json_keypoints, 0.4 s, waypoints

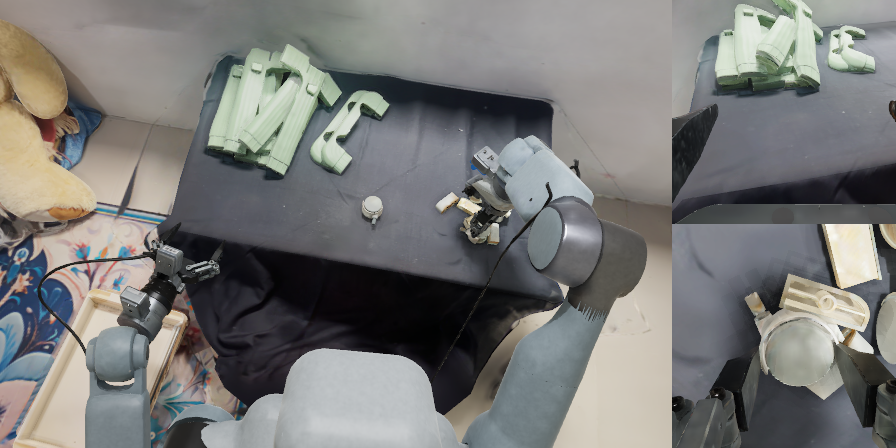R 546 -282 36, 0 1 -100, 71 -71 -1, 48. L 421 328 161, 94 -26 -24, -27 -96 -1, 101. Camera -5 26 1168, 42 3 -91, 10 -100 2
{"right": {"points": [546.7, -282.8, 155.6, 522.2, -258.0, 35.8, 570.3, -306.3, 35.4]}, "left": {"points": [309.0, 359.9, 190.0, 404.7, 270.0, 160.7, 437.7, 386.8, 162.0]}}

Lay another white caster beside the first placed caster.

{"right": {"points": [546.5, -282.1, 214.5, 527.2, -262.4, 94.7, 565.4, -300.8, 94.4]}}
